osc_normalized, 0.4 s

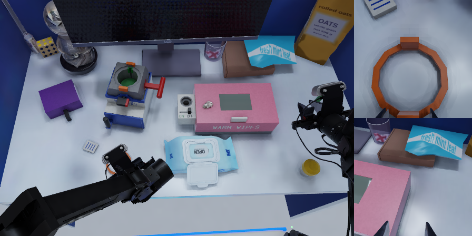R 374 -382 198, 85 15 -50, 17 -99 -1, 33. L 260 149 27, 53 36 -76, 57 -82 0, 39. Camera 7 20 851, 46 -5 -89, -6 -100 2

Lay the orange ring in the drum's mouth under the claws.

[0.000, 0.000, 0.000, 0.000, 0.000, 0.000, 0.23, 0.000, 0.001, -0.005, 0.005, 0.002, -0.001, 0.88]
